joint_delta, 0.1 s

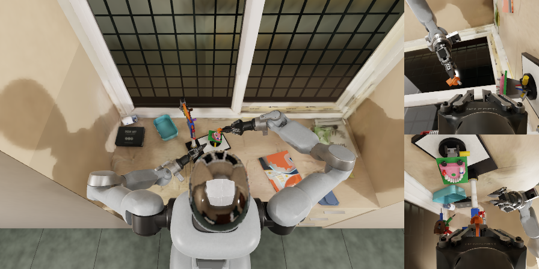R joints 5 38 -64 80 -114 -4 54, 506 -61 228, 3 93 -37, -99 7 10, 8. L joints 29 -38 67 -89 42 12 -50, 458 31 148, 59 -80 12, 20 0 -98, 17. Camera -151 26 1309, 50 2 -86, 0 -100 -2

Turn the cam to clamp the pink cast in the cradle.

R553529487518457592469492 L477543497462494482604501
